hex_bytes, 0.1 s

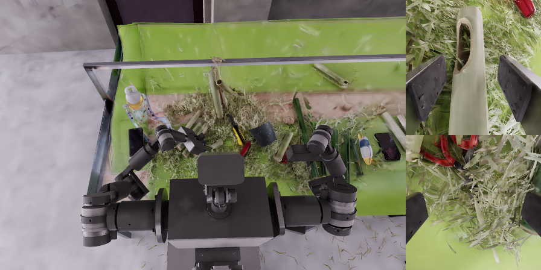R 446 1129 462, -1 100 -2, 100 1 3, 86. L 6 1153 574, 65 75 14, 48 -25 -84, 46. Camera 1203, -1 88 48, 100 1 0

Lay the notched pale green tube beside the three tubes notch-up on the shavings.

8008008008008008000007E1801816800800800798
